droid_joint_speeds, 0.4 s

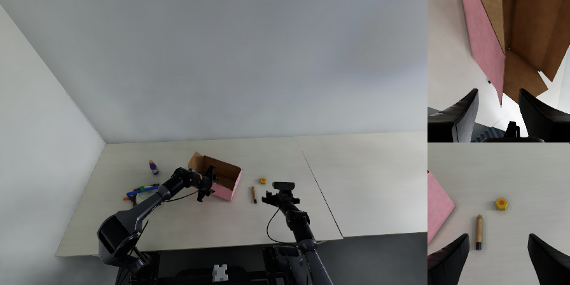R joints -3 49 -25 5 25 -5, 250 -316 190, 71 -4 -70, -7 -100 -1, 69. L joints -43 93 -76 -17 46 -92, 284 -18 231, 26 -52 -81, 78 -39 49, 47. Camera -76 10 987, 64 -4 -77, -4 -100 2

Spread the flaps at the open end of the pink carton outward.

[0.00, 0.00, 0.00, 0.00, 0.00, 0.00, 0.30, 0.03, 0.03, -0.07, 0.04, 0.08, -0.10, 0.54]
